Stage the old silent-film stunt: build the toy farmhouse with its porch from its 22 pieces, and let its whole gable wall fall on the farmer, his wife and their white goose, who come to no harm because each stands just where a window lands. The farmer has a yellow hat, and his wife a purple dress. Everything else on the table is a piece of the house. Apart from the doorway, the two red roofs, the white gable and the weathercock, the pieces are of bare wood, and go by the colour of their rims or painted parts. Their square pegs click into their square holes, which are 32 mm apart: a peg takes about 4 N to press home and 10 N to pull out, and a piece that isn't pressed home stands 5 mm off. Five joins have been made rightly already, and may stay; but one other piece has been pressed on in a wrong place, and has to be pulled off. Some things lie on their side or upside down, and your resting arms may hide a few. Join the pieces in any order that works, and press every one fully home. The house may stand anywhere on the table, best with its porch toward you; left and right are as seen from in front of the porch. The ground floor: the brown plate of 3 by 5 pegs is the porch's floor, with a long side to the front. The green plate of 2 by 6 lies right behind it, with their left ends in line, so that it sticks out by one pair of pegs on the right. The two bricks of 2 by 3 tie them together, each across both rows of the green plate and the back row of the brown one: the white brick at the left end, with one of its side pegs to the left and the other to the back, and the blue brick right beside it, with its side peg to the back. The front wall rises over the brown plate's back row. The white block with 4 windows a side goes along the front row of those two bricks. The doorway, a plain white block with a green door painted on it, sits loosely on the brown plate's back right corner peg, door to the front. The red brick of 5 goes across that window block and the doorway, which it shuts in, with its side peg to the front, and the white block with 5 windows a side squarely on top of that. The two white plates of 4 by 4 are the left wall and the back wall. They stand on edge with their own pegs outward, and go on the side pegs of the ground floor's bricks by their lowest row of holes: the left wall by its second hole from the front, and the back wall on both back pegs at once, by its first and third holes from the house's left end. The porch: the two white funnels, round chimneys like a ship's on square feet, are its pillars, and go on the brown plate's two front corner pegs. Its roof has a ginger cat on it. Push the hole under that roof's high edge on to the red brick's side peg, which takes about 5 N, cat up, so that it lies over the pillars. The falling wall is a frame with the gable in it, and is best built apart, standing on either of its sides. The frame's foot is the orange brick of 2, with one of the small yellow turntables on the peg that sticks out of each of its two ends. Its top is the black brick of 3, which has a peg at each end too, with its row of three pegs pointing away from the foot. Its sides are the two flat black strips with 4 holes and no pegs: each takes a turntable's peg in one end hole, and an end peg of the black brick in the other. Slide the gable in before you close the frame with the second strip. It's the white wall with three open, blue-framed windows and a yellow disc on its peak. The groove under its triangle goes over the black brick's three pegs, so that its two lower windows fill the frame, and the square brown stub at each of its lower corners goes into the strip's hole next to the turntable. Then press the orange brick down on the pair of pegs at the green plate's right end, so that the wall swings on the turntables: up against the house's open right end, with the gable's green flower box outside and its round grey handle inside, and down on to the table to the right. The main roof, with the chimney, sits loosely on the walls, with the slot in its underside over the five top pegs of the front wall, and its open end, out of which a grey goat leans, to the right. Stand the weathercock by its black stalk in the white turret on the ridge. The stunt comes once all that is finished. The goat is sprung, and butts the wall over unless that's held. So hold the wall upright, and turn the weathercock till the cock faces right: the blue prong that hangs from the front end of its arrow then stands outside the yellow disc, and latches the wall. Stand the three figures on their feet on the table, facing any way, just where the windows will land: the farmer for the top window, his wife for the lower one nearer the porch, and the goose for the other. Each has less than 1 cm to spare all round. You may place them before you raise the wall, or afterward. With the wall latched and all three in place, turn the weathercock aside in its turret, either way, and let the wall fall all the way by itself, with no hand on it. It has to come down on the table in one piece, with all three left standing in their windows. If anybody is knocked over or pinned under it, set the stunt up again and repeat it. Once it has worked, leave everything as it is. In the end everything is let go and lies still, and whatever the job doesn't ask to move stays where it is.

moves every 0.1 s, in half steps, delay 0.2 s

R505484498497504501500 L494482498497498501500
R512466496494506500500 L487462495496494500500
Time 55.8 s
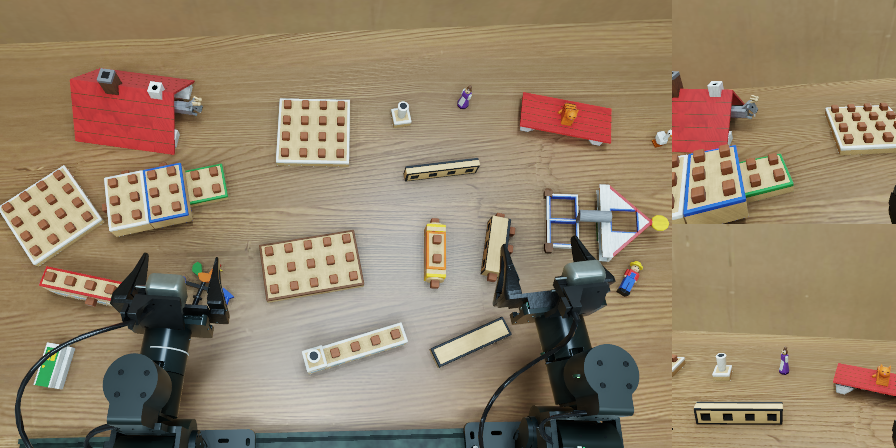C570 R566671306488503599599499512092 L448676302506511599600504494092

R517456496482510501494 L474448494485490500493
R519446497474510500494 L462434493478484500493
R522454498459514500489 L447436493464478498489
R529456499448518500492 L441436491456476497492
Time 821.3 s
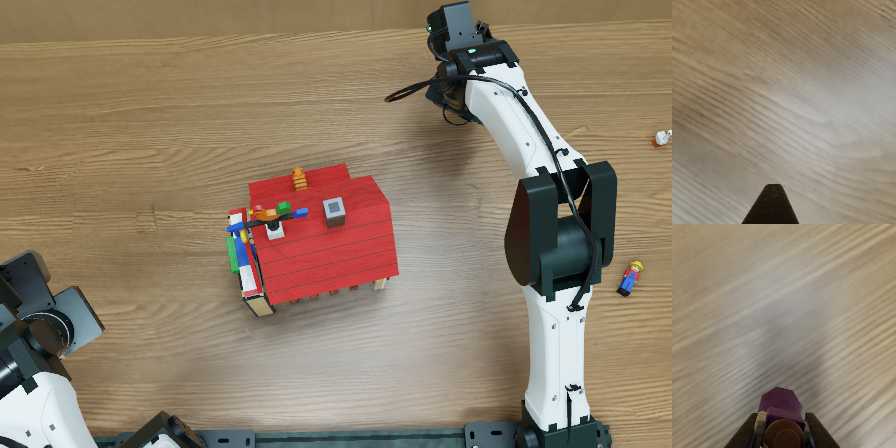C570 R554702379525588539586498449019 L411681282478591535585499553000

R470386405507476505490
R472396401507474505490
R472406397507472505490
R469414394507468505490
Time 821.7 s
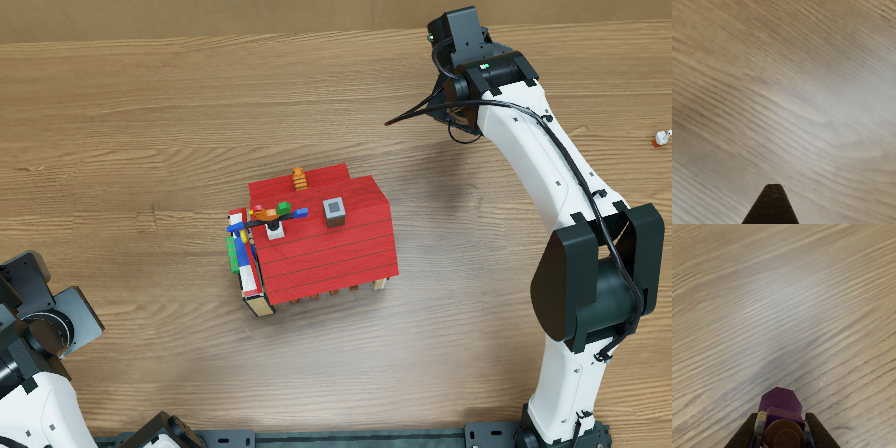C570 R549685362519589542592499461019 L411681282478591535585499553000

R463424391507462505490
R458434389506458507490
R455446386504454506490
R453452385504450506490
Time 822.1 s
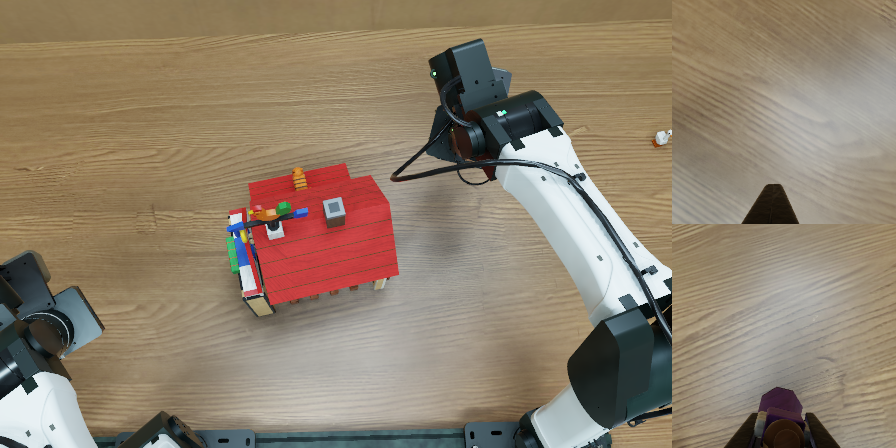C570 R544675343511589545597500477019 L411681282478591535585499553000

R456462382504448506490
R461470380505446504490
R467480376505444504490
R472488375505442504490
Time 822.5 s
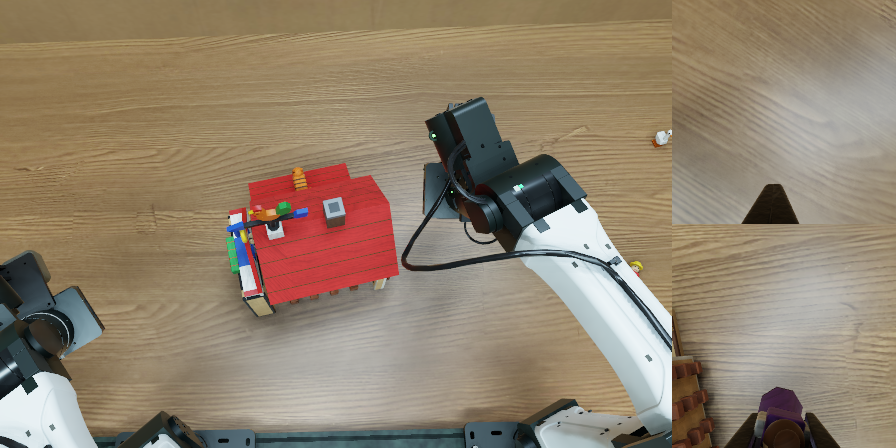C570 R538671323498589546600501503019 L411681282478591535585499553000

R480498377504442506490
R484506378504440506490
R477520395506442507490
R467528413508442508490
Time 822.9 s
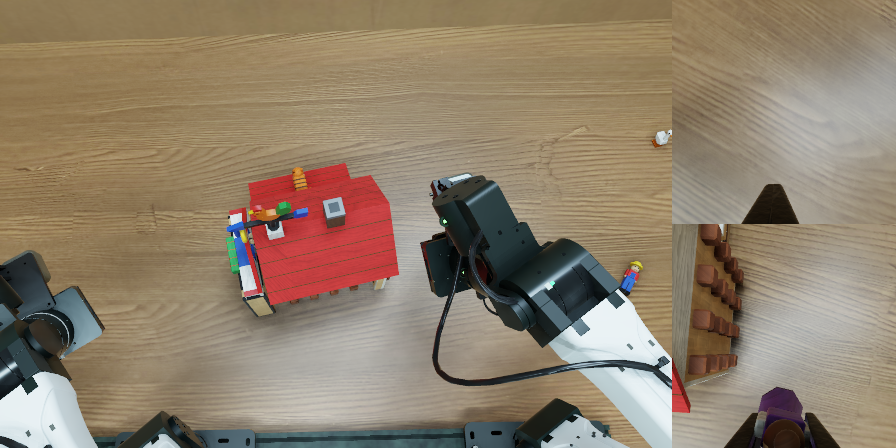C570 R535671304486588545596501529019 L411681282478591535585499553000

R457548437506448507490
R450560453506452507490
R455564468500462504490
R462560477497470501490
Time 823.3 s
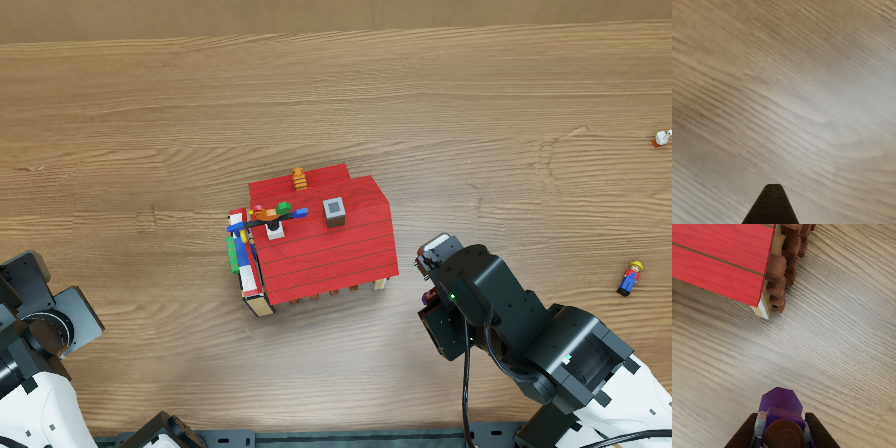C570 R530680288470586540582501558019 L411681282478591535585499553000

R465554485497476501490
R464556487496478500490
R465568481497476501490
R462580477498472504490
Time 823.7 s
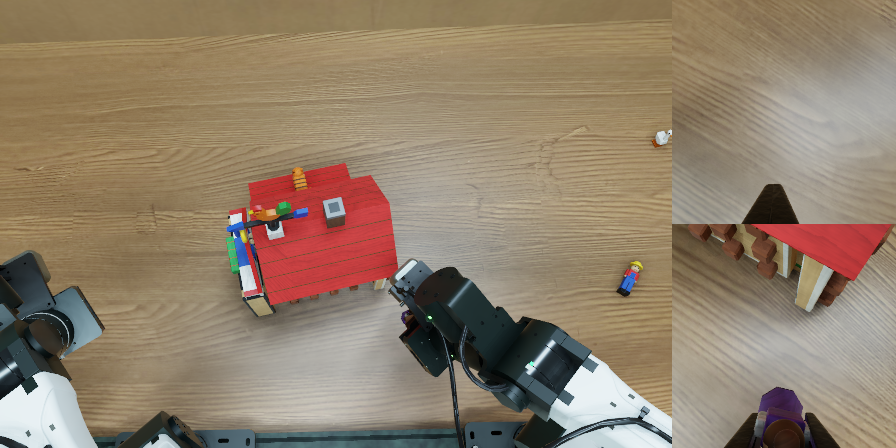C570 R526691285466587536573500569019 L411681282478591535585499553000

R470580472498474504490
R477572473497478503490
R482548482498486504490
R485530489498490504490
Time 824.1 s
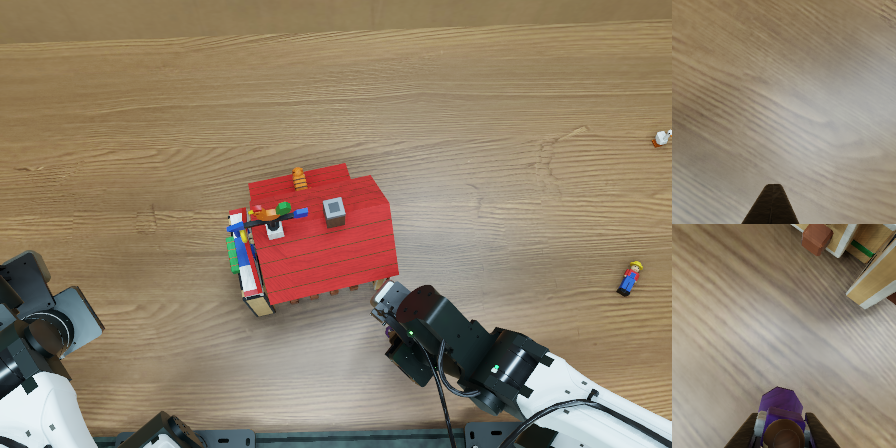C570 R521706283462587532564500577019 L411681282478591535585499553000

R491512501501496503490
R492502508504498502490
R492494508503502503490
R491492507500504504490
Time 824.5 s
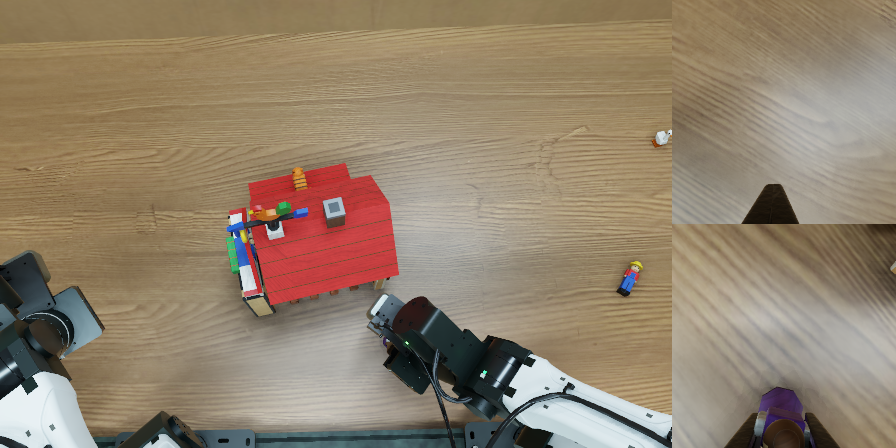C570 R521715280461587529560500580019 L411681282478591535585499553000

R491490507500504504490
R491490507500504504490
R490488509500504504490
R488488508500504504490
R488488508500504504490
R488486508501504507490
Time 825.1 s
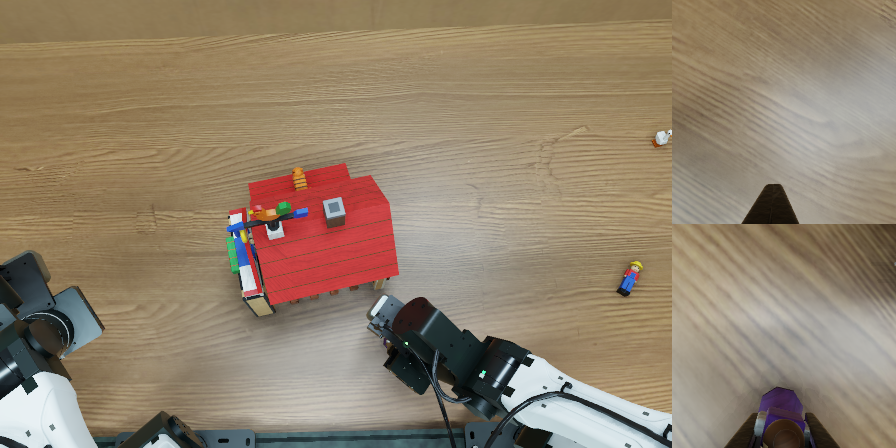C570 R521715280462588529560500580019 L411681282478591535585499553000

R488486508501504507490
R488486508501504507490
R488486508501504507490
R488486508501504507490
R488486508502504505490
R488486508502504505490
R490486509502502505490
R490486509502502505490
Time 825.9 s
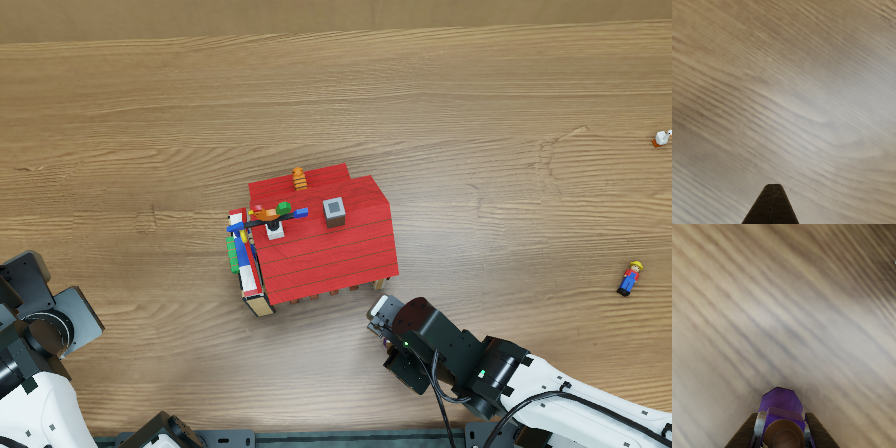C570 R521716280462588529560500580019 L411681282478591535584499553000

R490486509502502505490
R490486509502502505490
R490486509502502505490
R490486509
R490486509
R490488509
R491488507
R491488507
R493488506
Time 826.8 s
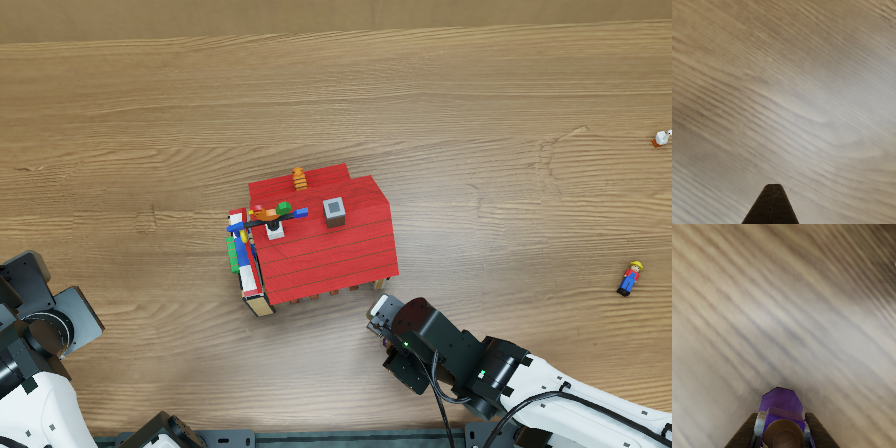C570 R521715280461588529560500580019 L411681282478591535584499553000

R493488506
R493488506
R493490506
R493490506
R493492506
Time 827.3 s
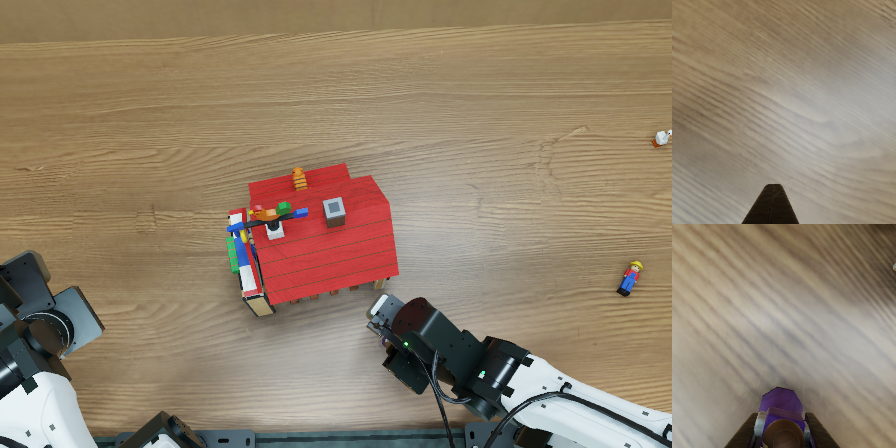C570 R520715280461587529561500580019 L411681282478591535584499553000

R494492504
R494492504
R494496504
R494498504
R494502504
R497506503
R500510500
R503512497
R505510498
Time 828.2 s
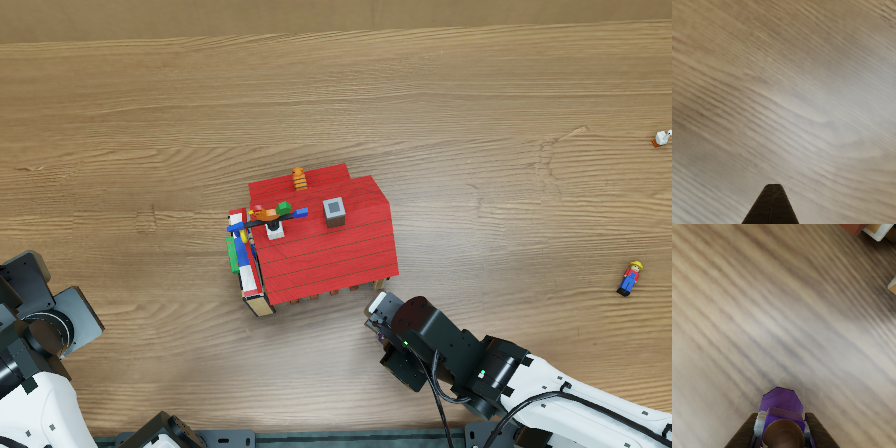C570 R519714281459586531561500579019 L411681282478591535584499553000

R506510496
R506510496
R504510495
R504510495
R506510496
R506510496
R506510496
R506510496
R506510496
R504510495
R504510495
R503508497
R503506497
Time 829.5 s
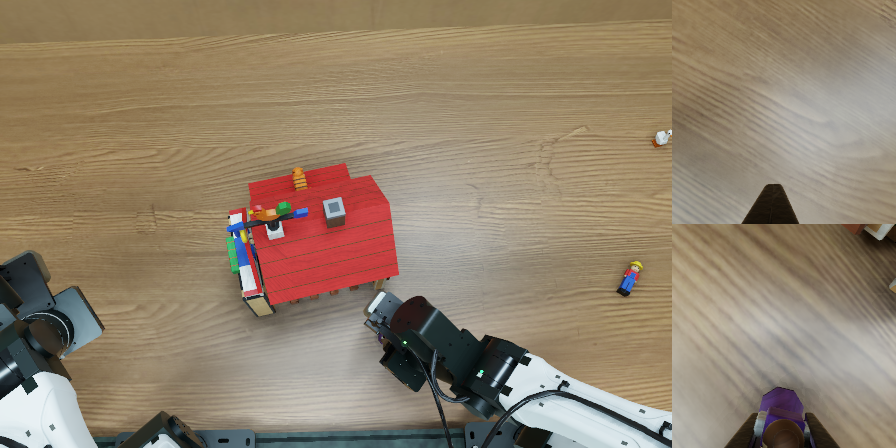C570 R519715281459586531561500579019 L411681282478591535584499553000

R503506497
R503506497
R503506497
R503506497
R503506497
R502506496
R502506496
R503504497
R503504497
R503504497
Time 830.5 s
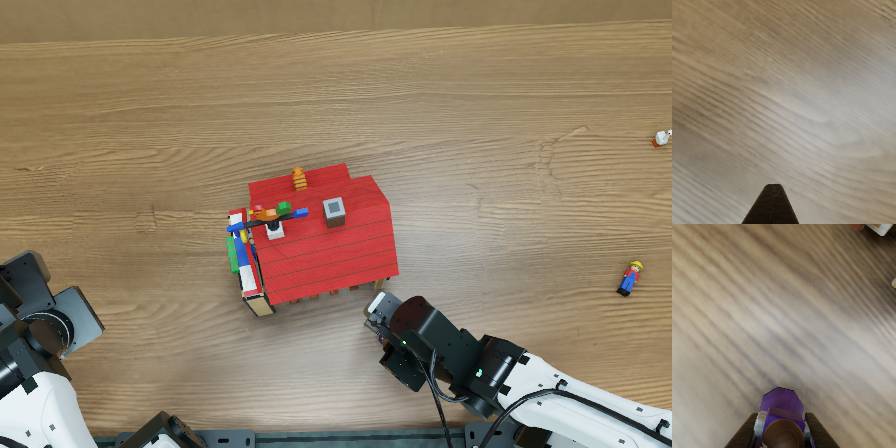C570 R519715281460586530561500579019 L411681282478591535584499553000

R503506497
R503510497
R503510497
R507510494
R507510494
R507508494
R507508494
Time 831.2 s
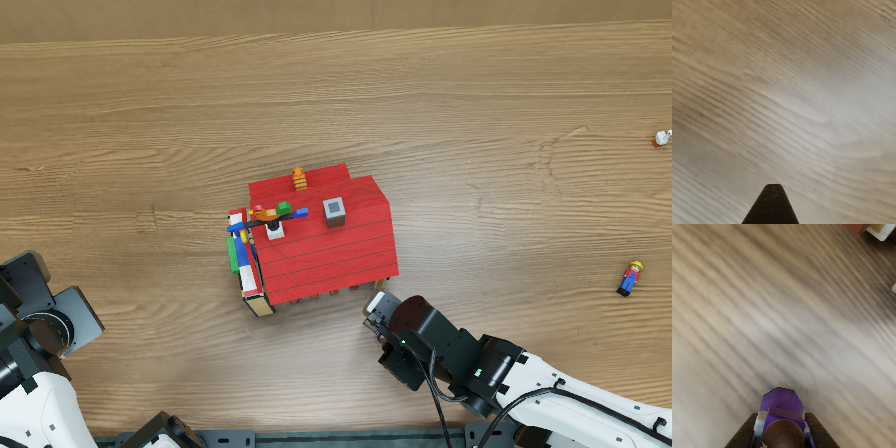C570 R519715282459586531561500579019 L411681282478591535584499553000

R507508494
R507508494
R507508494
R506506496
R503504497
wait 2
R503502499499500497516
R503502499499500497516
R501502498498500499513
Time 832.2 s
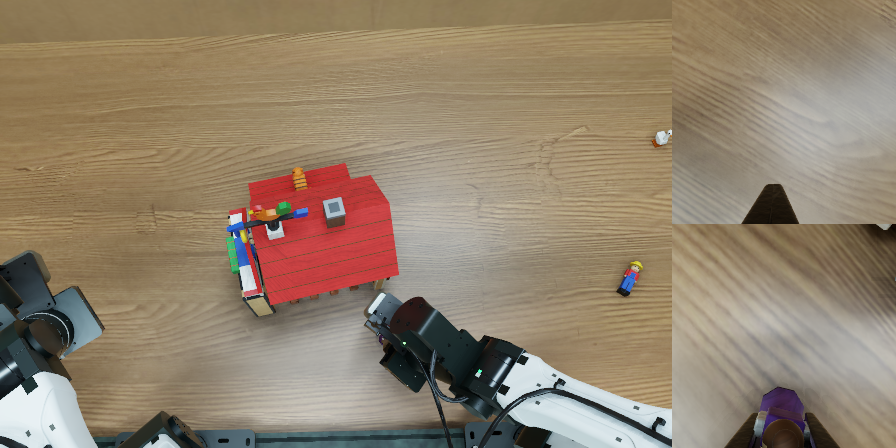C570 R519716281460586530561500579020 L411681282478591535584499553000

hold
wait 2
R492472508505500504500 L504472502505504509500
R483444515509500510500 L508442501508508516500
R489424515510502513500 L522420498508516518500
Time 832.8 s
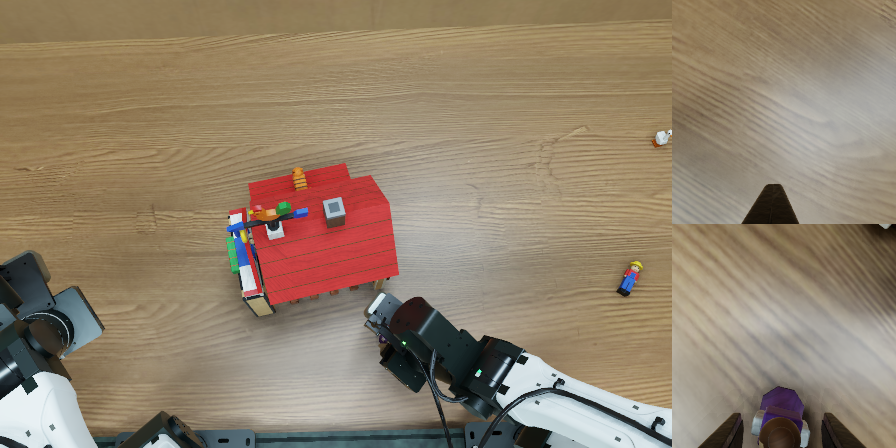C570 R519716281460586530561500579034 L411681282478591535584499553000

R495412517511504515500 L532412501507524520500
R510408513510508513500 L549410492503534519500
R517402511509510510500 L560404486500542520500
R526400530509520510500 L564398477502548522500
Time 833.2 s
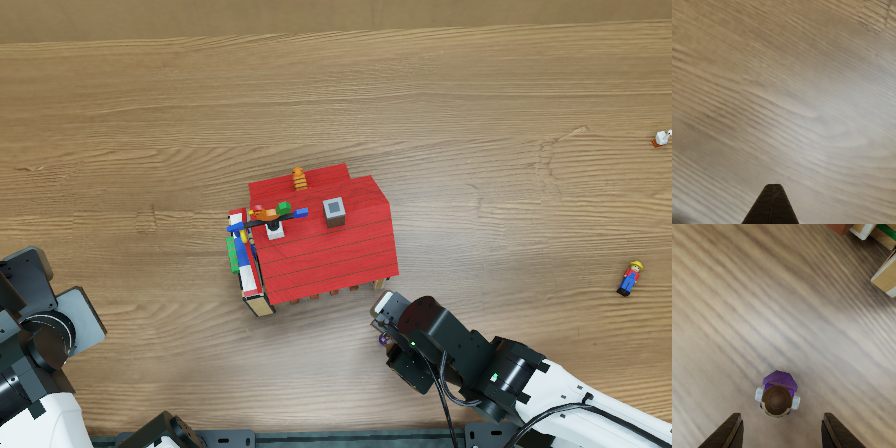C570 R522709280460586531562500579034 L416671281476589539588503547000

R536404548509530510500 L564398471503550525500
R557422565508544508500 L559420479497554523514
R572436576506554507500 L551438493491556522506
R589456576501562503500 L547458511488562523500
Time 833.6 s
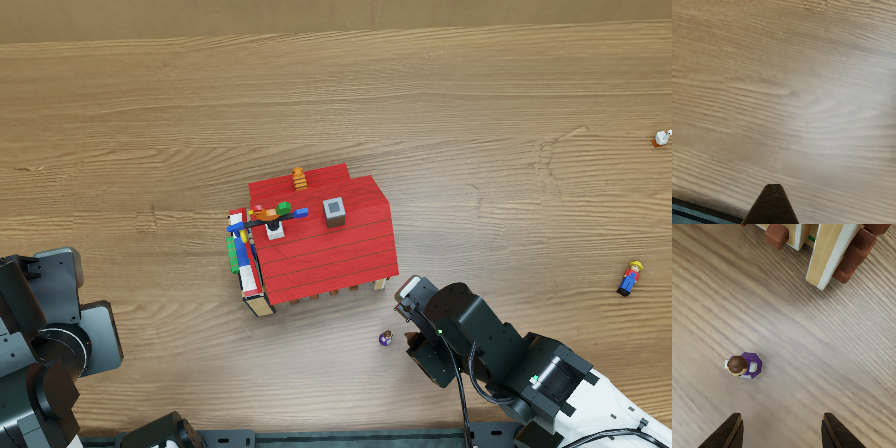C570 R529698284464586536571501570034 L428656276480588543597511523002

R602470573496566498500 L547470522487566525500
R611472562496566498500 L552480537491570527511
R618466556498568499500 L557482545495572528511
R623462543503568499500 L566486545496574531511
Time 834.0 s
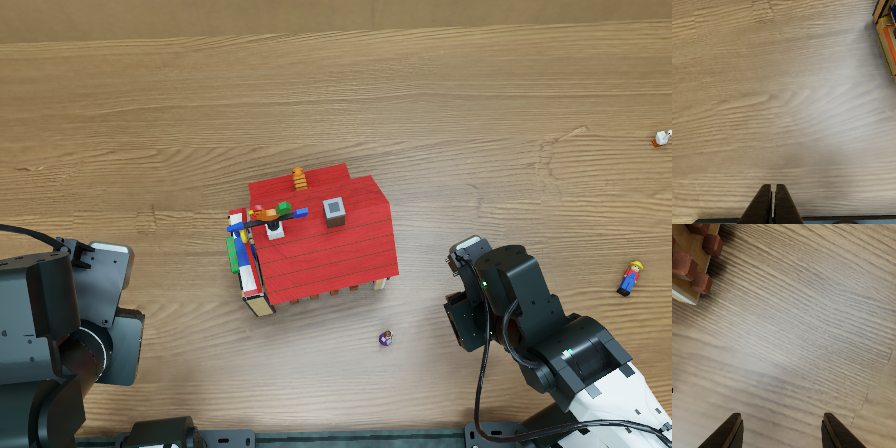C570 R545693294479587545591501541034 L438649278487589545597521486005

R624456535504568500500 L571488543498574532506
R629458519505568498500 L578488537500574530509
R631458509505568498500 L581488529502574531507
R631458492503570497500 L588488522505576530509
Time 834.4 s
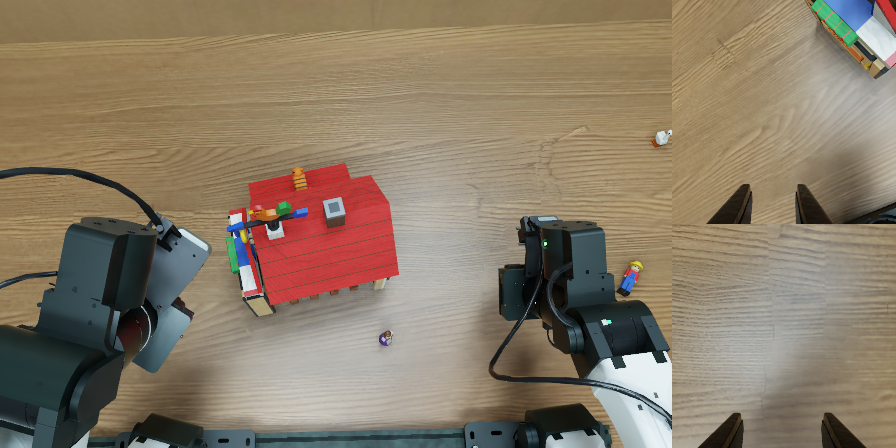C570 R566691300498589545600502502034 L450648284494590544579531447020

R630456480503570497500 L593490515507576529506
R626456468503570497500 L598492509507576529509
R624456458503570497500 L601492501507574529506
R617458443503570497500 L604504500505568530506
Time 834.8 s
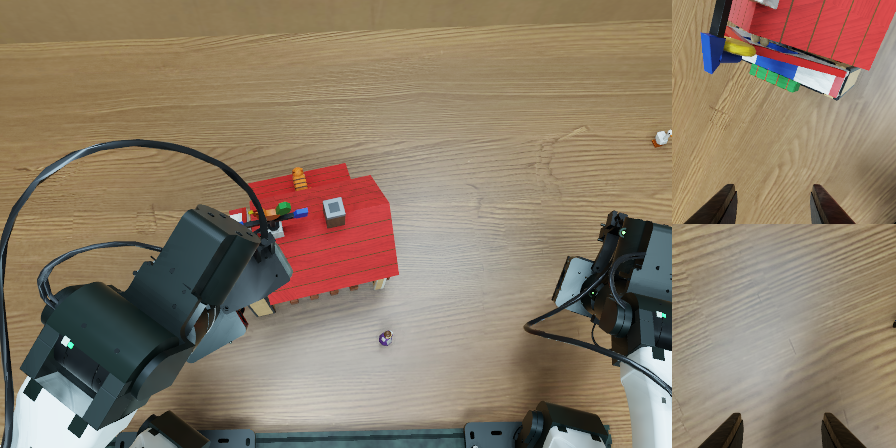C570 R588688297515590541592502462034 L466649287499590543545539419031

R613458432502570494500 L607516504502562531500
R602458421502568494500 L607532508499554532500
R596456416502568494500 L608544512497546533500
R579460420502560496500 L604560511493540536500
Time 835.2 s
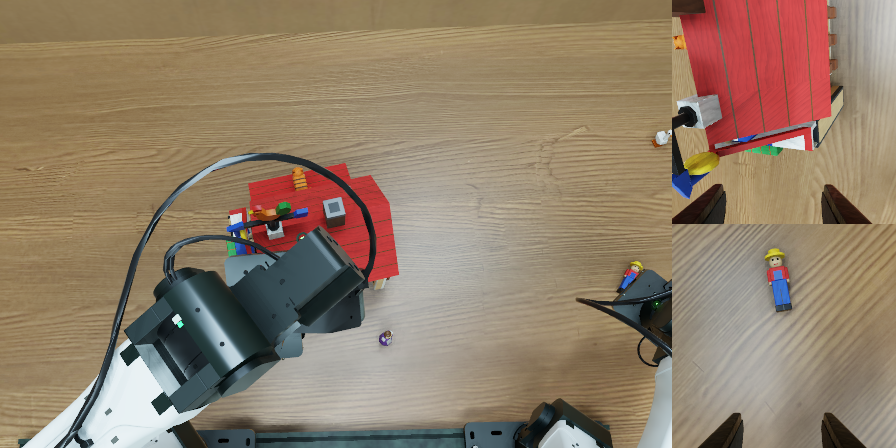C570 R606684286529590531570502428034 L484652286501591541506541409038

R565462427500552496500 L603568508492538536500
R546468448500538494500 L599576502492536536500
R533472462500526494500 L597580497492534534500
R517488481500514496500 L590586488494534534500
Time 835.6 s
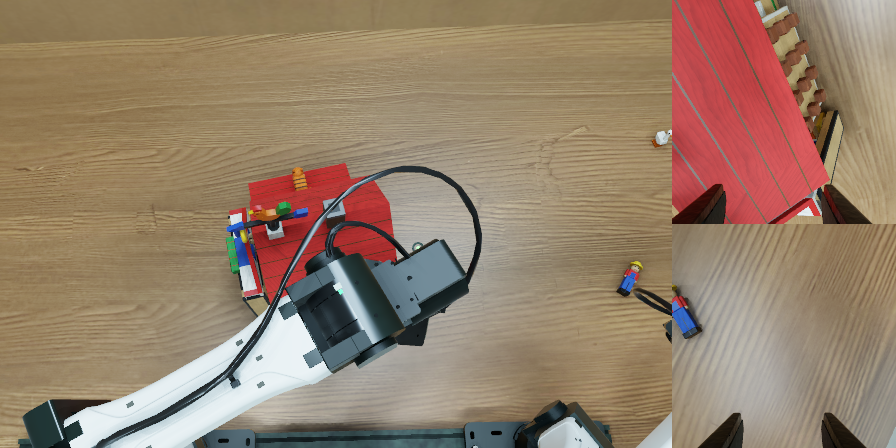C570 R617681274536591520545502410034 L499662287491593536482533408038

R506502492498504499500 L588592482495534533500
R503502497 L579596477495534533500
R503502497 L574598474493534532500
R503502497 L558594475495530528500
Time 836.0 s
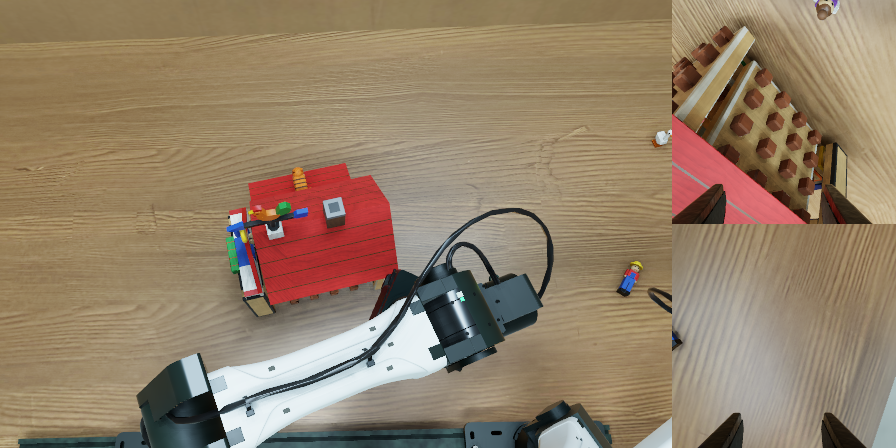C570 R620681270538591516536502407034 L515680284476592531458519411038

L549590477496528524500
L523578481497522523500
L504572486497518523500
L494548493498514516500
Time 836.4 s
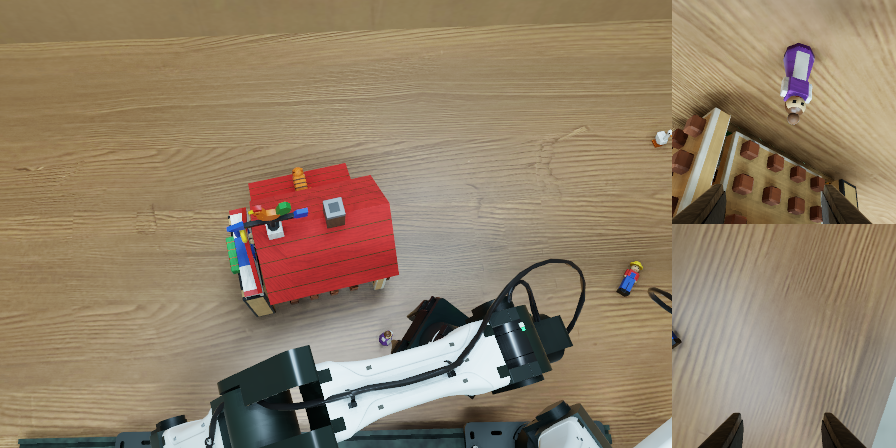C570 R620681270538591516536502407034 L523697280465588531444507417038

L489534495498510514500
L491522496496506509500
L493520497493502506500
L493520497493502506500
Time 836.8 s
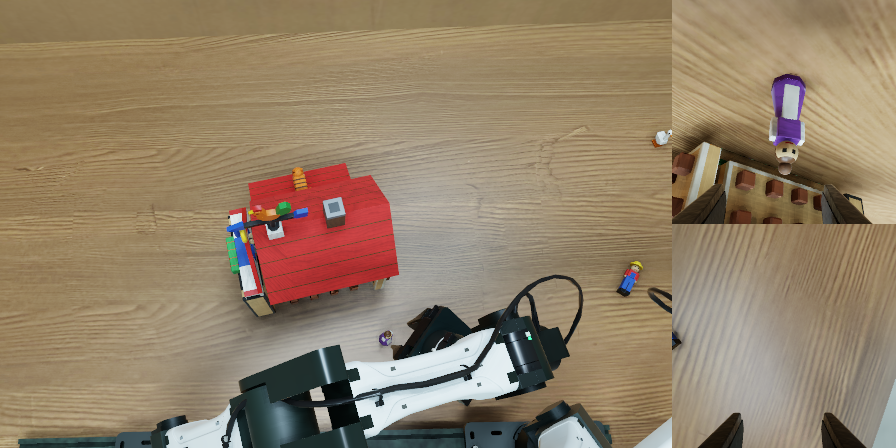C570 R620681270538591516536502407034 L523703279461587531441503419038

L494520493494502504500
L494520493496502505500
L492518492495502507500
L494516493496502505500
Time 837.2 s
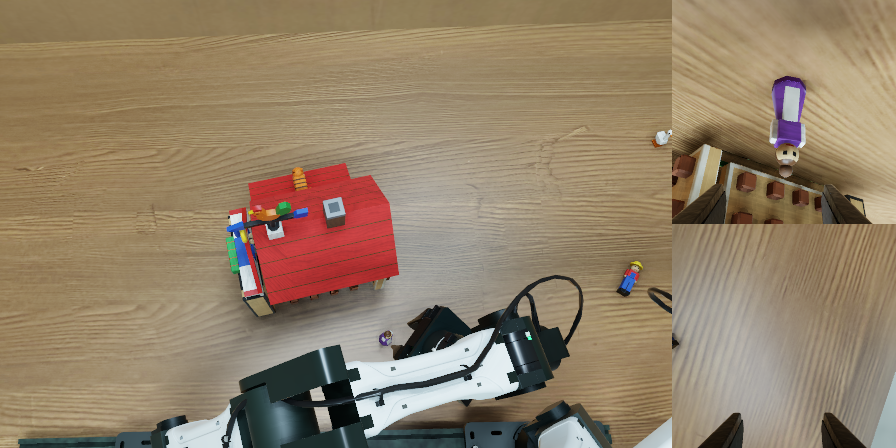C570 R620681269538591515535501407034 L523703279461587531440502420038

L496518494496502505500
L494518493496502505500
L494516493496502505500
L494516493496502505500
L494516493496502505500
L494516493496502505500
L494516493496502505500
L496514494496502505500
L498510495
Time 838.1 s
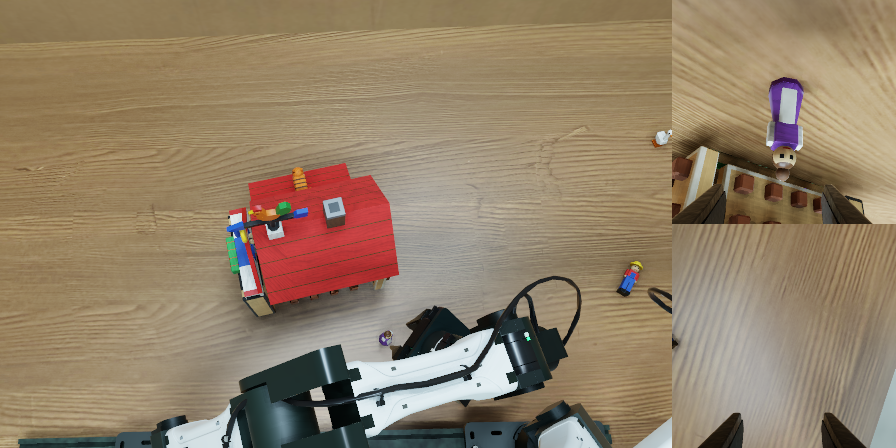C570 R620681269538591515535501406034 L523703279461587531440502420038

L500506496
L500504496
L501504498
L501504498
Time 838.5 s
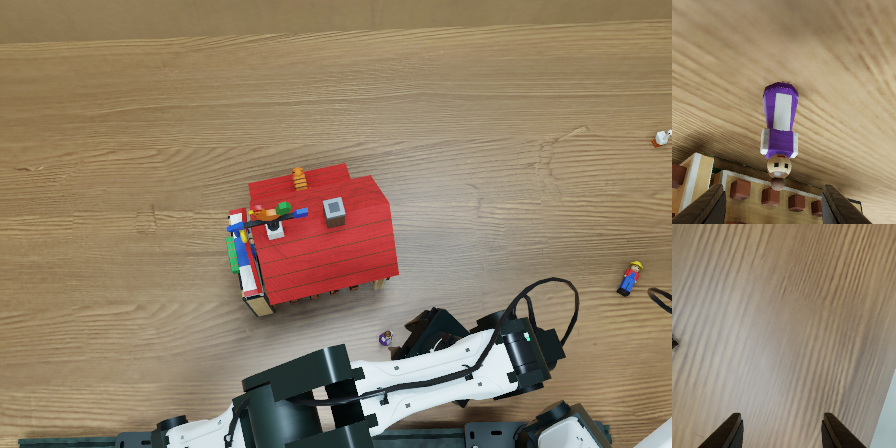C570 R620681269538591515535501407034 L522705279460586530440500420038

L499502497
L501502498
hold
hold
L501502498
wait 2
L506486496503508497500
L510470496508516492500
L506470496508520492500
L503466497508524492500
L500468506508518492500
L495474517509512493500
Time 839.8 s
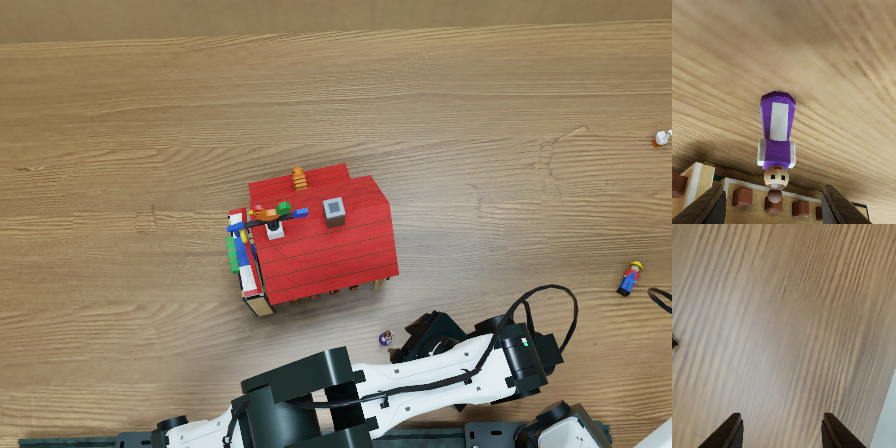C570 R620681269538591515535501407034 L522706278461587532436500423038

L490490524509506495500
L487502525509504495500
L486508524505504498500
L484506522504502500500
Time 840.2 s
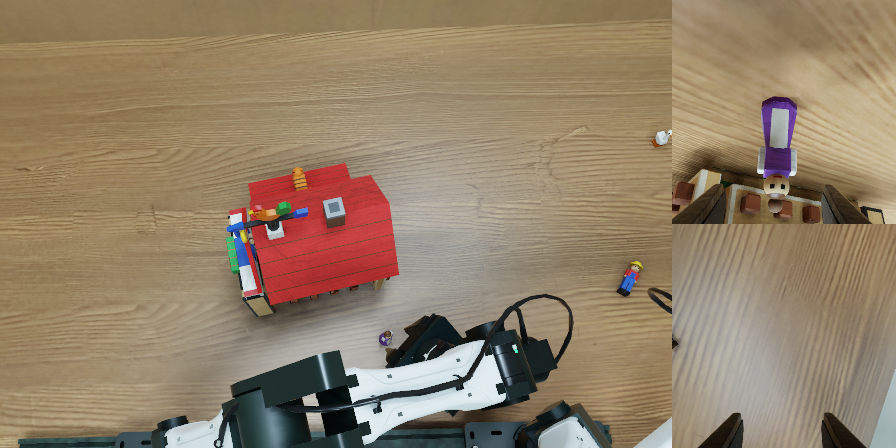C570 R620681269538591515536501407034 L521708279464587535431501427038

L488504519506502502500
L489504517
L491506516
L489506515505500504500
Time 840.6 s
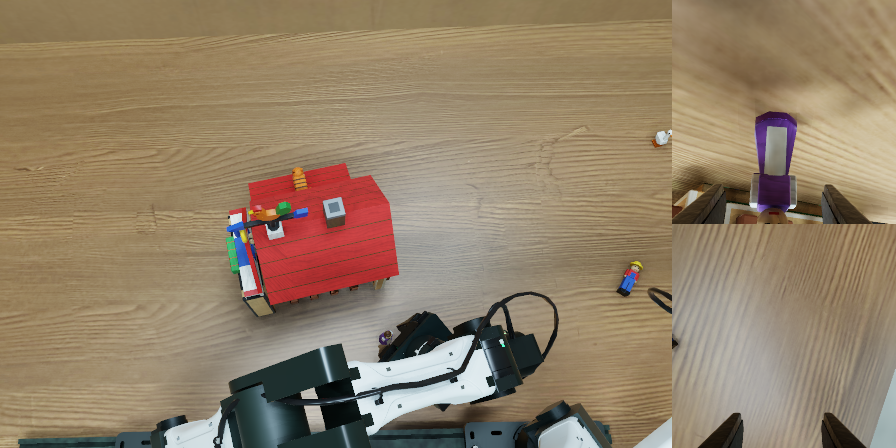C570 R620681269538591515536501407034 L519712280464587535431500428038

L489506515
L491508516
L492508510502500501500
L494506504497500501500
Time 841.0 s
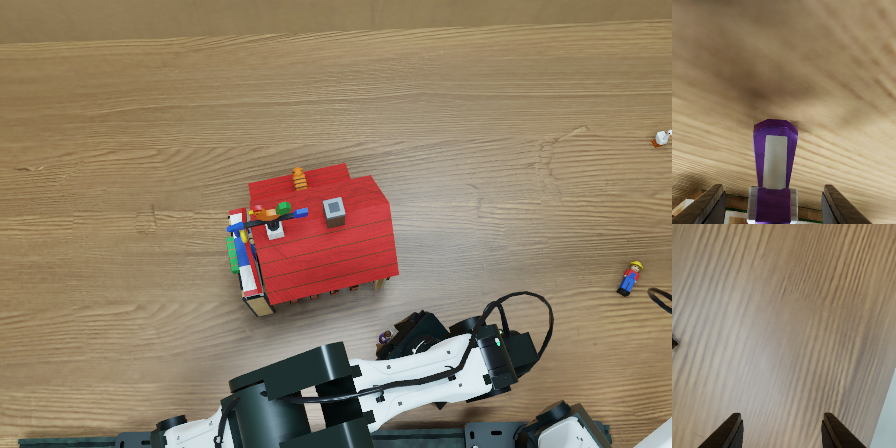C570 R620681269539591515536501407034 L519714281464586535431500428038

L495502502
hold
hold
hold
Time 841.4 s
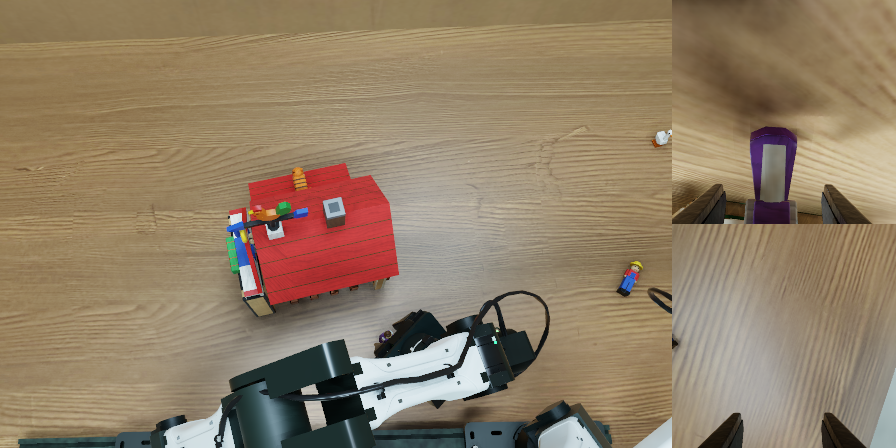C570 R620681269539591515536501407034 L518715281463586535431499428038

hold
hold
hold
hold
hold
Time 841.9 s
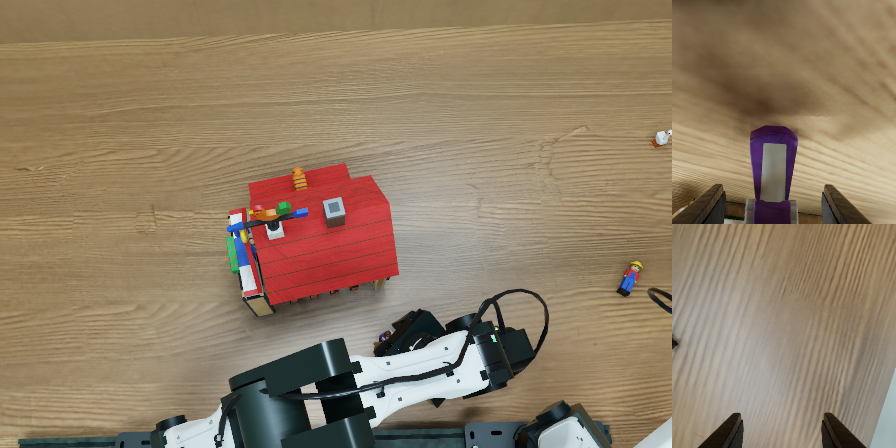C570 R620681269539591515536501407034 L518715281463587534431499428038

L500500500501500498461
L500500500501500498461
L500498500500500500482
L500498500500500500482
L500498500501500498482
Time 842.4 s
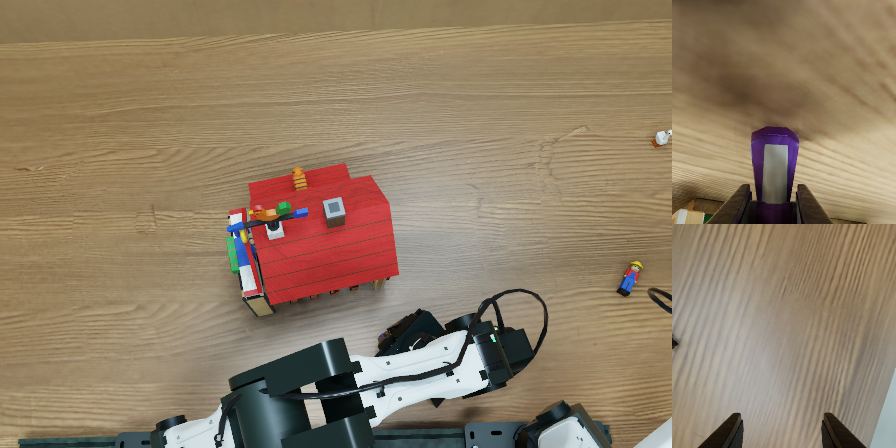C570 R620681269539591515536501407034 L518715281463587534431499428018

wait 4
L512468503504496491490
L523438507507494483490
L507428505506488481490
L487420501506482481490
L467402501507468473490
L451394499507456468490
L437390495506444459490
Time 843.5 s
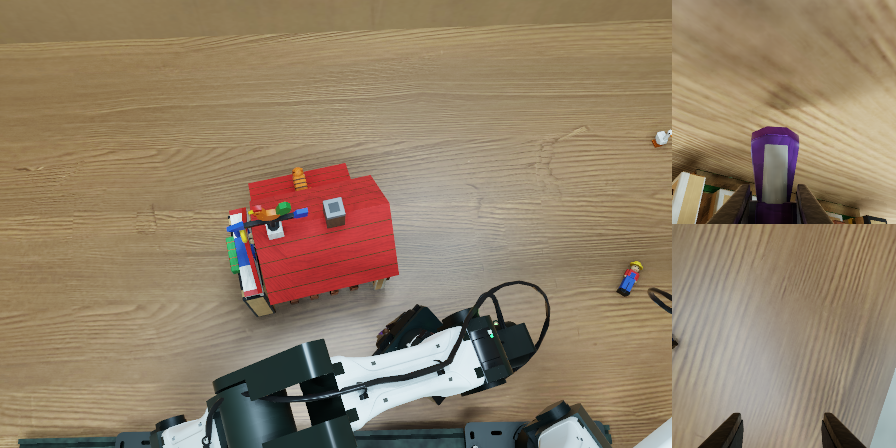C570 R620681269539591515536501407034 L516708282465588533434502425018

L430390490507434453490
L421398482506428450490
L418408474504424450490
L413422464503422451490
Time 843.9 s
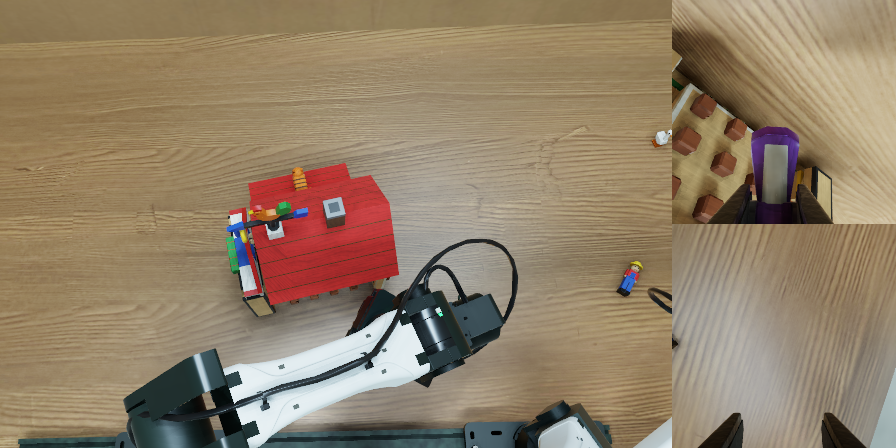C570 R620681269539591515536501407034 L505692282473592527458514410018

L413430459501422451490
L414442451499422452490
L416450447499422452490
L421464441496422453490
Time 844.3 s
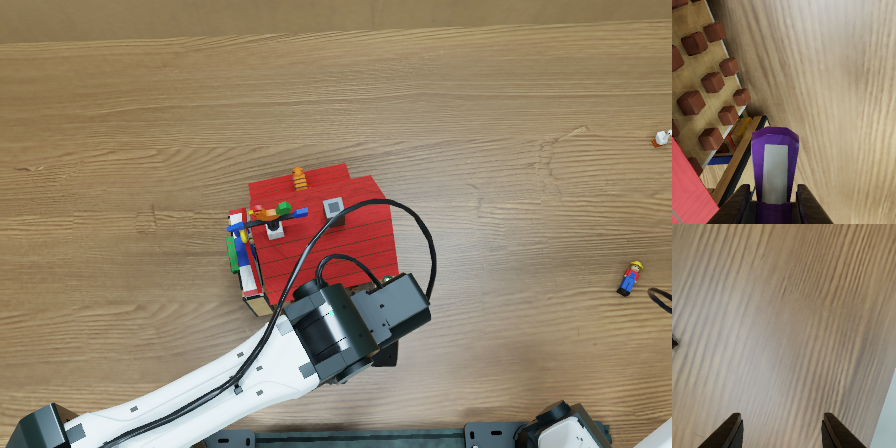C570 R620681269539591515536501407034 L489680277488597522499522402018

L424472438494422452490
L430484434492422451490
L433492431492422451490
L446502436491422455490
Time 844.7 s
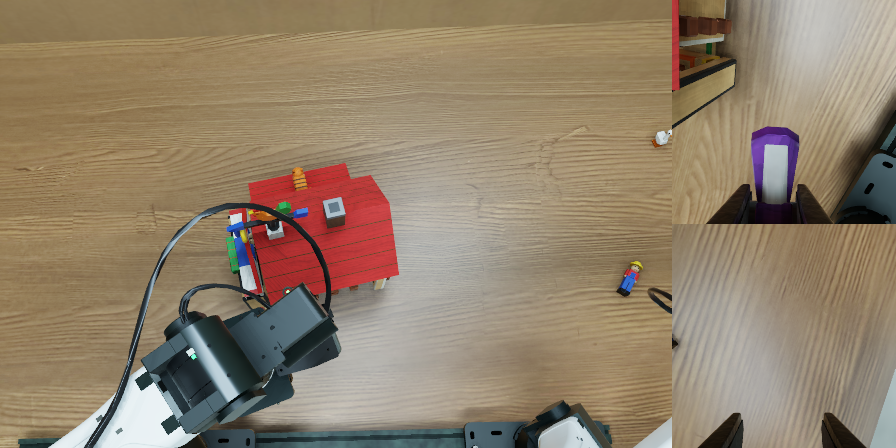C570 R620681269539591515536501407034 L474674269503598519541516410018

L457506447487422458490
L475512477480422470490
L489518500474422478490
L500506530474422485490
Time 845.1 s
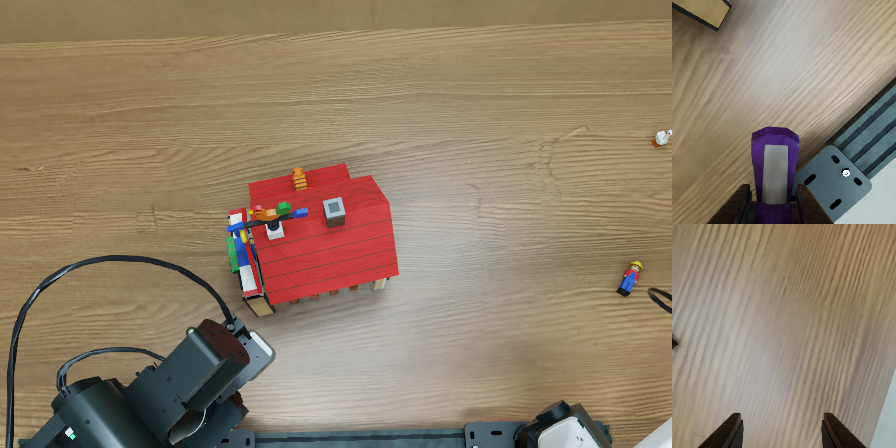C570 R620681269539591515536501407034 L465674260517596522571503430018

L507492555478422486490
L503496571478422491490
L498496577479422493490
L487506577478422495490
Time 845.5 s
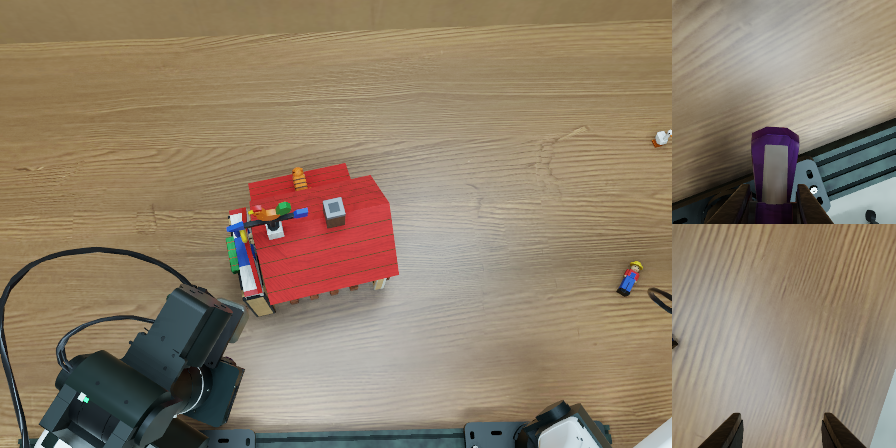C570 R620681269539591515536501407034 L462678265515598514595490472018

L480510578478420495490
L468516576479420493490
L462518575481420494490
L455524572481420494490
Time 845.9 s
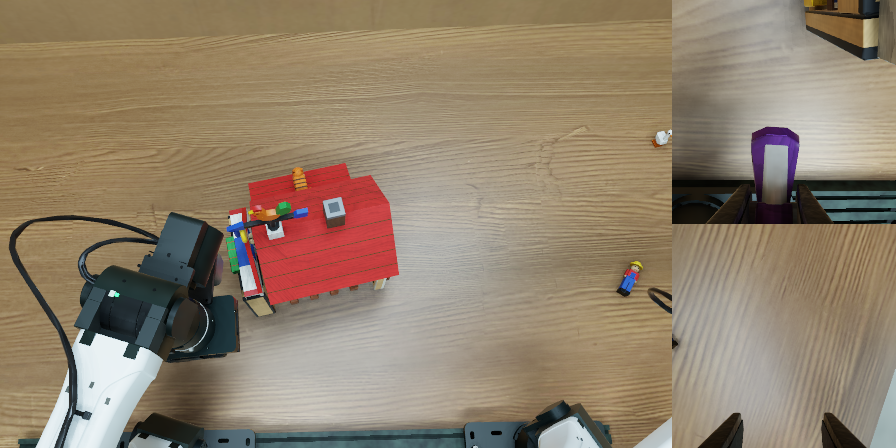C570 R620681269539591515536501407034 L459683277510600501598490516018

L449530570480422496490
L451534566480422492490
L456536568480422490490
L479536576482424482490
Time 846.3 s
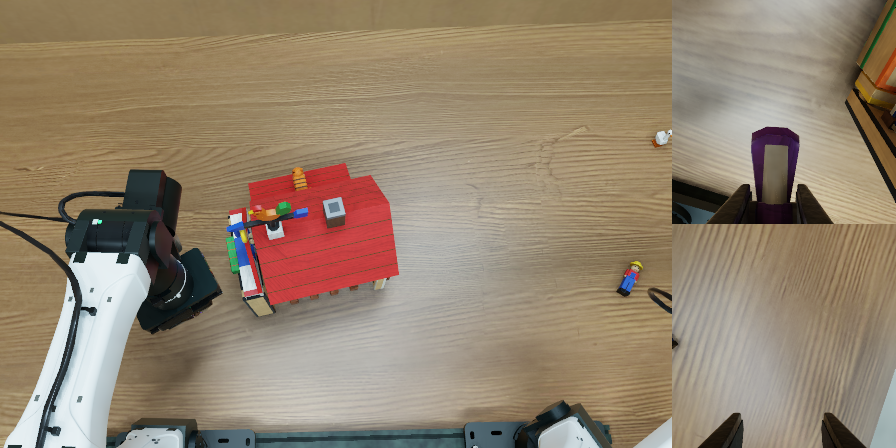C570 R620681269539591515536501407034 L450690287513599490583495556018

L500536582482426475490
L532538585485434470490
L555538586487440464490
L558534574490450468490
